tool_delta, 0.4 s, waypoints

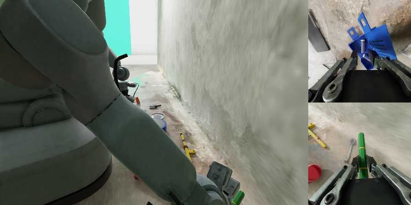R 237 497 353, 54 72 44, 69 -8 -72, 22. L -209 503 1065, 0 100 0, -18 0 -98, 29. Camera 558, 0 36 93, 100 0 0

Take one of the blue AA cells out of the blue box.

R605416487501503448478 L500500500500500500499
